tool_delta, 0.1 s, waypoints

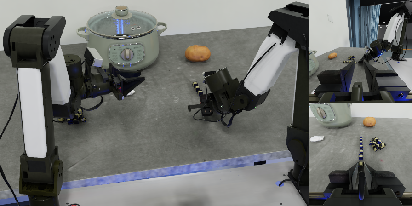R 160 730 1142, -18 57 80, 98 0 22, 17. L -42 589 1058, 92 0 39, 39 1 -92, 25. Camera 748, 0 53 85, 100 0 0

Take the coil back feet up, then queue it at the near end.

R496501504499501501483 L500499500499500500501
